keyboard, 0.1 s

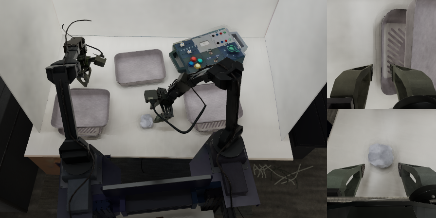R -45 1165 651, -52 84 -13, -21 2 98, 68. L -377 1156 822, -1 94 -34, -2 -34 -94, 29. Camera 1233, 0 86 50, 100 0 0

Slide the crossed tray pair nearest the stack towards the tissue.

R> f7 s1 L> f7 s1
